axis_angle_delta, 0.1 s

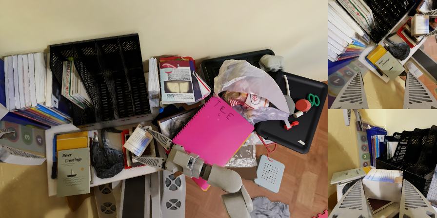R 381 -50 113, 42 88 -22, 90 -44 0, 106. L 365 264 303, 2 -7 -100, -62 -79 4, 119. Camera 298 -104 832, 30 -5 -95, -4 -100 3

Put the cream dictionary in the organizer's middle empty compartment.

right position: 0.0 -0.1 2.3; rotation: -0.88 -0.20 -0.42 0.3; gripper: 6.5
